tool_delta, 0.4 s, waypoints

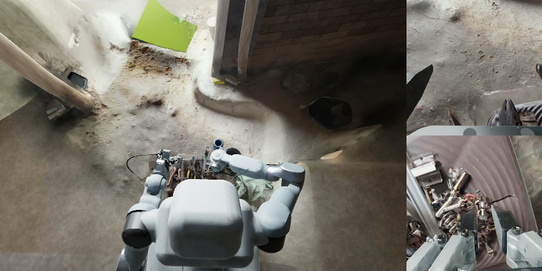R 72 1412 268, -4 100 -7, 92 1 -39, 17. L -193 1302 391, 14 60 79, 98 1 -18, 101. Camera 1533, 0 94 35, 100 0 0

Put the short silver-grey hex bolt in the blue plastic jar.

R499500514500500500499
